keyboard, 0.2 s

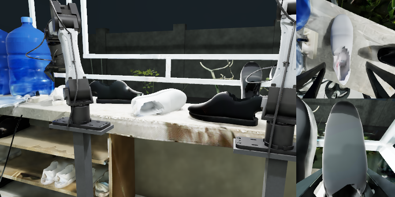R 589 135 973, 31 29 91, 95 -7 -30, 55. L -444 113 1174, -1 92 40, 100 0 3, 98. Camera 241, 0 18 98, 100 0 0

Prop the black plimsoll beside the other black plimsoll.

R> a1 s1 x41 L> r1
